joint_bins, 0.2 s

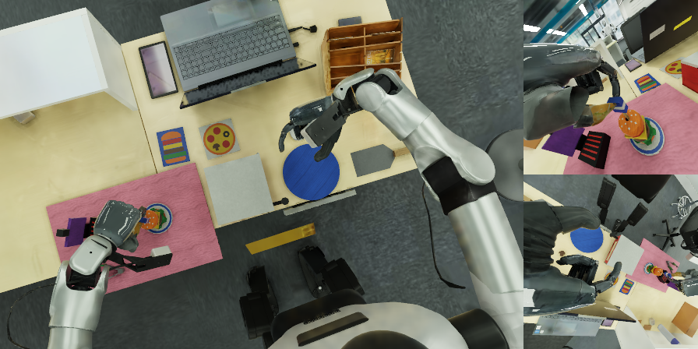R joints -81 -13 65 -41 -9 63 -22, 419 -78 304, -75 45 -49, 57 81 -13, 68, tips 23 95 132, 19 169 137, 2 107 74, -20 110 78, -39 109 74. L joints -56 58 -70 -82 -32 -7 -21, 404 349 154, 3 0 -100, -84 54 -3, 12, tips 56 -118 110, 55 -138 127, 28 -105 68, 7 -114 72, -12 -119 68. Camera 348 44 1263, 6 -2 -100, -34 -94 0

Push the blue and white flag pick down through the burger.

128 128 128 128 128 128 128 203 128 128 128 128 128 128 128 128 128 128 128 128 128 128 128 129 127 127 130 127 130 128 0 128 128 128 128 128 128 128 128 128 128 128 128 128 128 128
